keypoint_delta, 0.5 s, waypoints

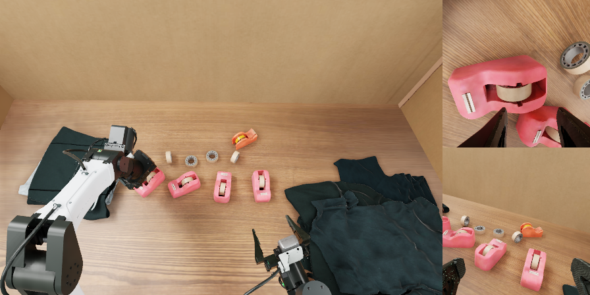R 137 701 168, -34 3 94, 93 -13 34, 92. L -218 808 363, 23 93 30, 64 -38 67, 43. Camera 889, 1 87 49, 100 -2 0

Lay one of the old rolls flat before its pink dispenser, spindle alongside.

R488494513525521508490532492 L501505505504496507499502502
